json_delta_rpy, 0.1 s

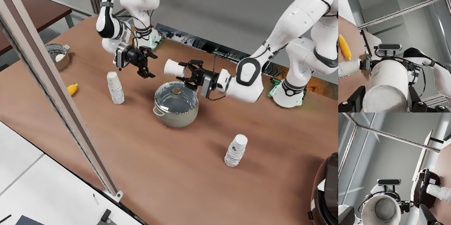R 499 -63 378, 17 98 11, 35 4 -94, 89. L 464 45 385, 14 -99 0, -33 -4 94, 62. Camera 1142 422 1090, -51 -33 -80, -53 85 -1

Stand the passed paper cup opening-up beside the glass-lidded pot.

{"left": {"position": {"x": -0.7, "y": -0.1, "z": 0.0}, "grip": 0.24}}
